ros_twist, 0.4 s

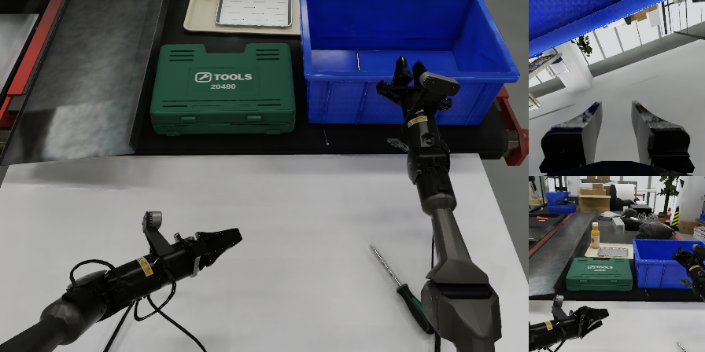R 751 -320 262, 99 -2 16, -3 94 34, 35. L 390 45 199, 48 -87 -12, 33 31 -89, 54. Camera 1 1 883, 61 -2 -79, -3 -100 1

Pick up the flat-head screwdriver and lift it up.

right_twist: {linear: {x: -0.041, y: 0.000, z: -0.015}, angular: {x: -0.02, y: 0.02, z: 0.00}}
right_gripper: {position: 0.036}
left_twist: {linear: {x: 0.000, y: 0.000, z: 0.000}, angular: {x: 0.00, y: 0.00, z: 0.00}}
left_gripper: {position: 0.054}
